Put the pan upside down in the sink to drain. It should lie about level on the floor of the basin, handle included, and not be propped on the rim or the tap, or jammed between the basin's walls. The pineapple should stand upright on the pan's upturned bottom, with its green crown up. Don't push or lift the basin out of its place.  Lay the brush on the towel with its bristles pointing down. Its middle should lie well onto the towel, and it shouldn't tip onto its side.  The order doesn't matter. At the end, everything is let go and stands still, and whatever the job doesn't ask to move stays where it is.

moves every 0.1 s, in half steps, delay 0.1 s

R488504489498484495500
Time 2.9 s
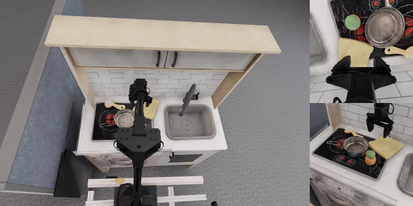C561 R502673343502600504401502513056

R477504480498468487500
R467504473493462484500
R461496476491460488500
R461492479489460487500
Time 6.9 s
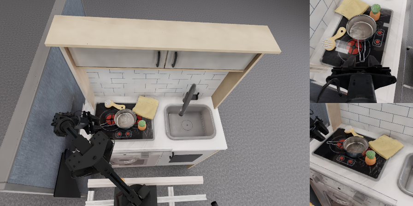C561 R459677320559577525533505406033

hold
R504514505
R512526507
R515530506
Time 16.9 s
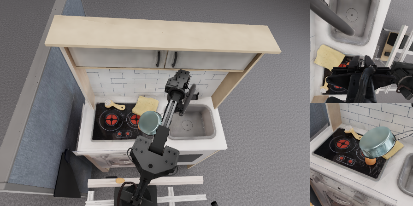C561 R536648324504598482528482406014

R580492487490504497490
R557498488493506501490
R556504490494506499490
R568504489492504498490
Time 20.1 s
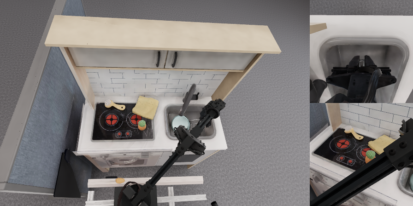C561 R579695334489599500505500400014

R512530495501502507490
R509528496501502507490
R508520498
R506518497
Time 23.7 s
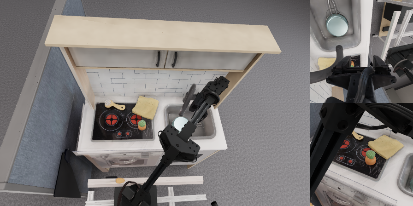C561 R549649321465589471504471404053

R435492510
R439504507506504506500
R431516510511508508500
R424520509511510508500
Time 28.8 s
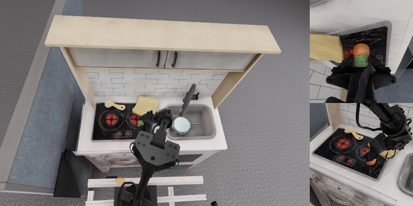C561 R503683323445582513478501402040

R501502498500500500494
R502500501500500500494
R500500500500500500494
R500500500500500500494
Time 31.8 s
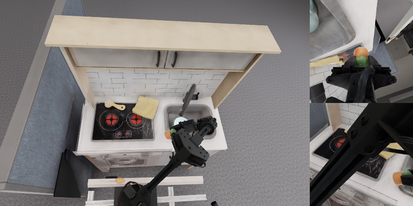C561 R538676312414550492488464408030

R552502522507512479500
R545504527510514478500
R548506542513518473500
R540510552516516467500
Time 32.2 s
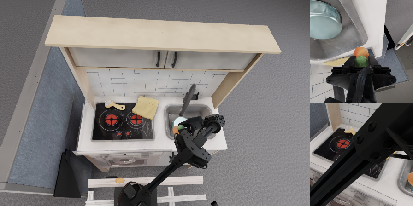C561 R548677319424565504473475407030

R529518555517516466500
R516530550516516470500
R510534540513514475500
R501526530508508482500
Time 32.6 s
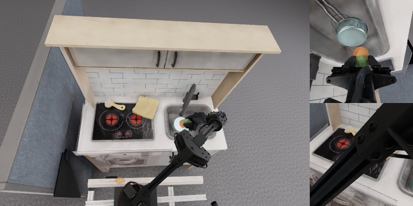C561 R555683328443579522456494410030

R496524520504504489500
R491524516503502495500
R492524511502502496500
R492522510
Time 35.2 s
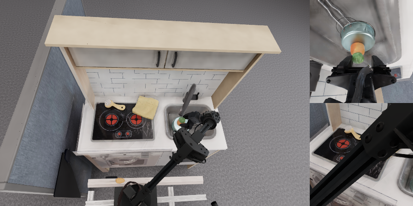C561 R554687329444580520457493410047

R490448456471492516509
R471470466469490515509
R459488462468488517505
R457494458468488517500
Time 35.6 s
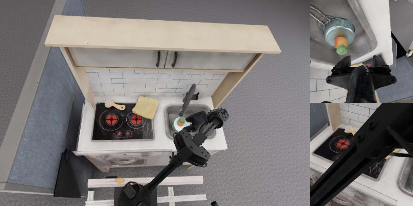C561 R552677320434575501464470412055

R445500458470488518500
R438506459472488519500
R455504470479490513500
R453504478484494507500
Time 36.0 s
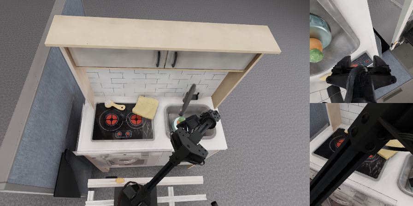C561 R542678313426564482477450416055

R439506478485496506500
R428508477487496507500
R452502487492498502500
R453500495496500495500
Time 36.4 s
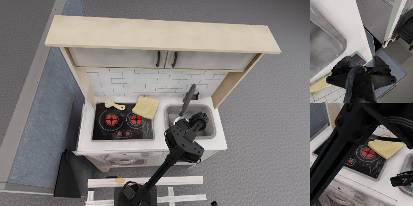C561 R529680307423557472484440422055

R437500498500504491500
R425498495500504491500
R445496497499500493500
R446496507505502487500
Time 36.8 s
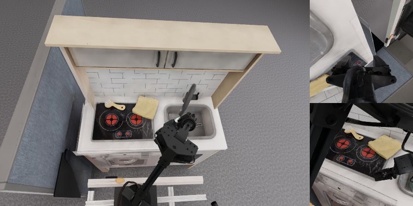C561 R519681307425561474479441422055

R438498516507508479500
R427494517507506479500
R449492511506502485500
R453488522506500485500
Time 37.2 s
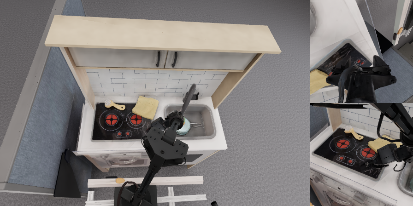C561 R506681309433572479469448420055

R449488538509504480500
R439486544510502478500
R456486531508498486500
R454488530508498489500
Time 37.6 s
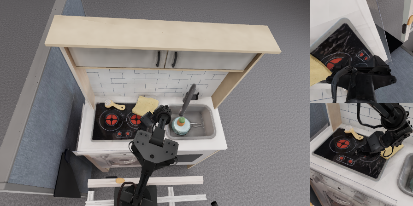C561 R497679315442580483462455419055

R446490541510504482500
R436488547512502479500
R452490529508498486500
R452492529508500489500
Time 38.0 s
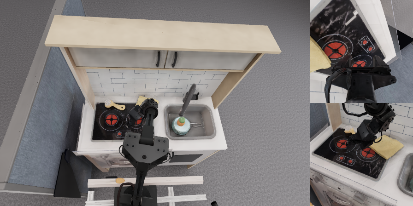C561 R489678322450586489454463419055

R448496540510506485500
R439498544514506483500
R452500529509500487500
R455496532508498486500
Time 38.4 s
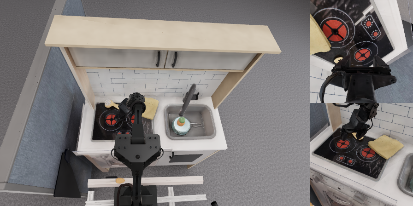C561 R478676330459591499447475419055

R454494546510502482500
R446494552510502482500
R459496532507500488500
R468500533507498488500
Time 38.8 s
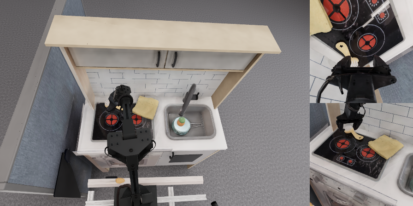C561 R471675338468595504443484419055

R474500538506502485500
R475498537508502486500
R478500527504500489500
R483500523503500490500
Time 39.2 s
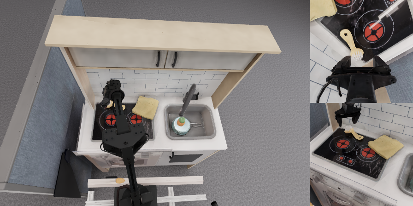C561 R466675345477597510441494420055

R489506517504502493500
R494512511501502494500
R494512511503502495500
R496510511503502495500
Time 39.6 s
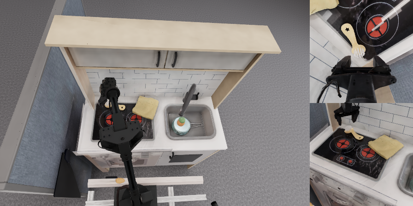C561 R464676348481598511440497420055

R496510511503502495500
R497510514505502496500
R499508511
R499502506
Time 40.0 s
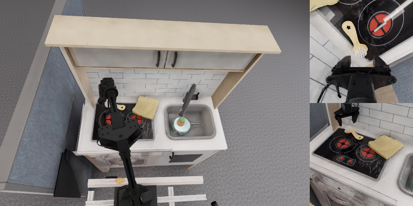C561 R463678349483598512440500420055

R500498504
R501498503
R503498504
R503498504
hold
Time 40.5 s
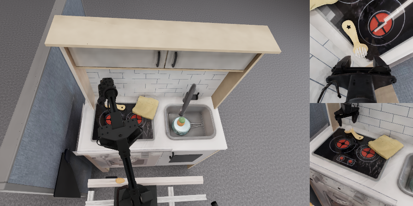C561 R463678350484598513440500420055

hold
hold
R498518499
R497532496499502502500
R498536492
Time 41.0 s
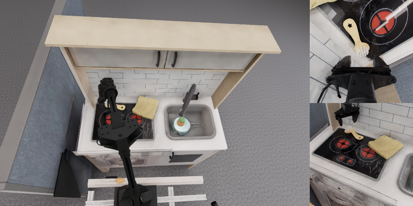C561 R463680351483597516439503421055

R498534492
R498530495
R499524493
R499522493
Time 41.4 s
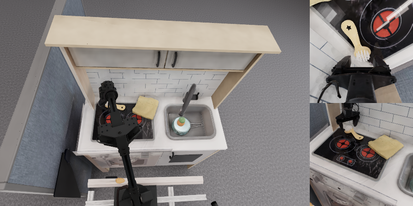C561 R463684351484598515439502421055

R498520495
R498518495
R498518495
R498518495
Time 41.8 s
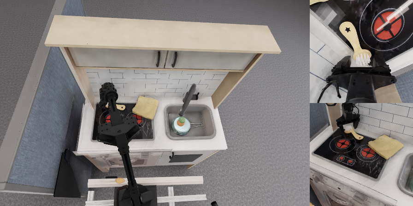C561 R463687351484598515438503421055

R498512495496498503495
R498508495496498503495
R498506495497500501495
R498504495497500501495
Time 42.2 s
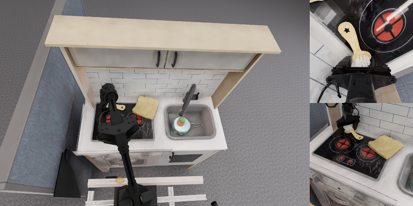C561 R463688351484598515439502421050

R500504496497500501495
R500504496497500501495
R498504495497500501495
R498502495497500501495
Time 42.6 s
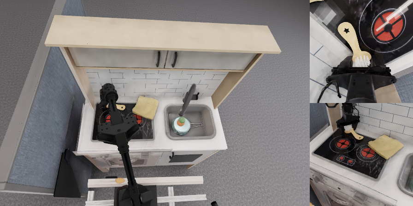C561 R463689351484598515439502421045

R501502498500500500495
R500500500500500500495
R498500499500500500495
R500500500500500500495
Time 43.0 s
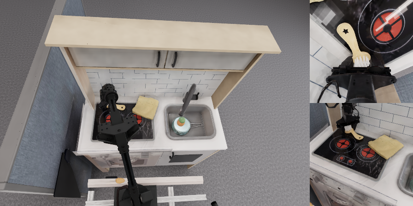C561 R463689351484598514439501421040

R500500500500500500495
R500500500500500500508
hold
hold
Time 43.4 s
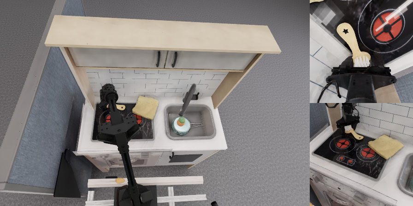C561 R463689351484598514439501421040

hold
R499474490
R496446482499500497500
R491442466504500497500
R485444460511500501500
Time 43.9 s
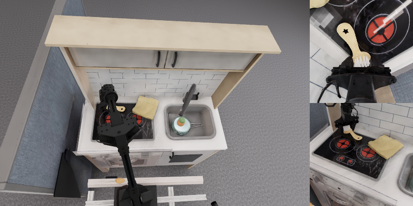C561 R463686347484598511438499421040

R514458462505500503500
R542466469501502503500
R560480469
R567488469504506502500
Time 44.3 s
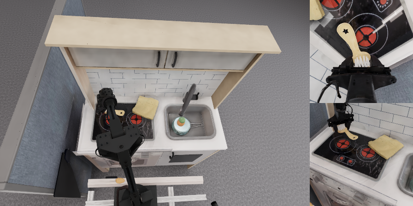C561 R465680338484598511440499420040

R564492471504506500500
R559500471
R554508473
R547508478
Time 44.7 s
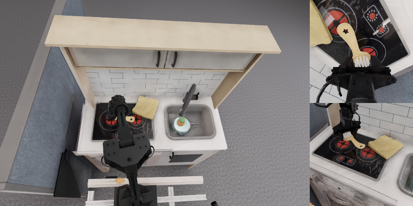C561 R476681331484598512440500420040

R531514490
R518520496
R511522497500502500500
R508518498
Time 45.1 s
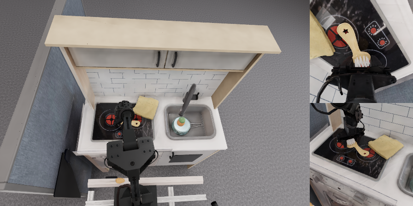C561 R481684328484598513439501421040

R509514500
R507510499
R505508503
R503510504
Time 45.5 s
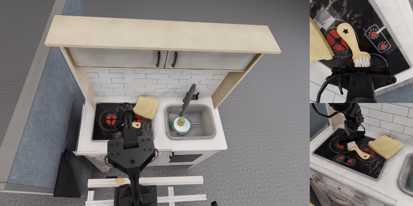C561 R482686327484598513439501421040

R503514504
R504516502
R504510502
R504502502
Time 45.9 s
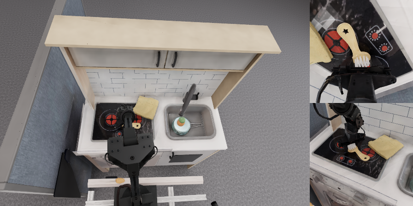C561 R482689327484598513439501421040

R504498505
R504500505500502500516
R504498505500502500516
R503498504502502501510
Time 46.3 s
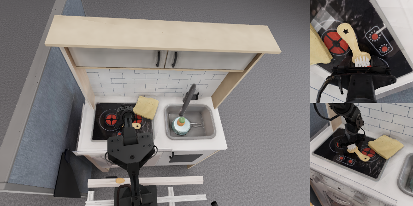C561 R482689327484598513439501421050

hold
hold
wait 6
R495494502496490486500
R492488502489482474500
